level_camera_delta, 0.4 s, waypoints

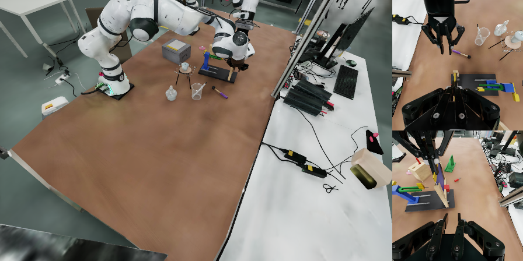R 319 691 1005, 24 82 52, 91 0 -42, 30. L 325 637 1142, -12 92 -36, -94 2 35, 3. Camera 876, 5 81 58, 100 -7 0

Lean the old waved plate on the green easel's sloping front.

R500500500500500500499 L501361502502499502497
